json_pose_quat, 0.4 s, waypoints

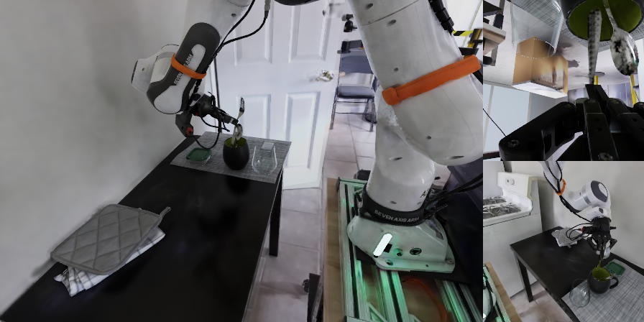R 461 -249 200, -60 -54 -59, 69 -72 -4, 6. Camera 182 496 534, 28 -80 -53, -95 -30 -4
{"arm": {"position": [0.461, -0.249, 0.200], "rotation": [0.154, 0.824, 0.338, -0.428], "gripper": 0.006}}

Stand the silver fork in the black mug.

{"arm": {"position": [0.467, -0.255, 0.150], "rotation": [0.177, 0.821, 0.334, -0.428], "gripper": 0.000}}
